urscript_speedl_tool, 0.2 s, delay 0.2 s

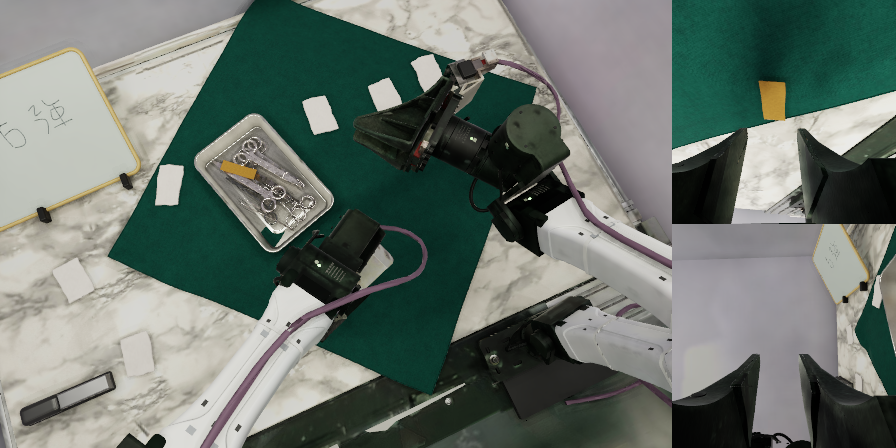R 41 525 249, -87 2 48, 1 100 -1, 34. L -43 716 23, -1 100 1, 69 1 -73, 45. Camera 774, 0 97 22, 100 0 0

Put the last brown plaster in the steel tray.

speedl(in_tool([0.000, 0.000, 0.000, 0.00, 0.00, 0.00]), a=5) # right
rq_move(155) # right
speedl(in_tool([0.000, -0.002, 0.002, 0.00, 0.00, 0.00]), a=5) # left
rq_move(123) # left
